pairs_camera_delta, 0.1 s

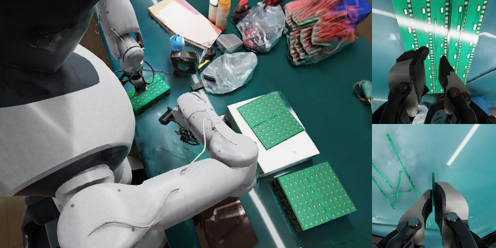R 14 62 1016, -1 46 89, 63 -69 36, 2. L -196 -141 1032, -1 45 89, -61 -71 35, 10. Camera 968, 0 -46 -89

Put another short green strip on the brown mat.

R: position x=+10 y=+24 z=-23 rotation rx=+0.0 ry=-0.4 rz=-0.9 grip=-2 | L: position x=+17 y=+29 z=-11 rotation rx=-0.2 ry=+3.2 rz=+4.5 grip=+1
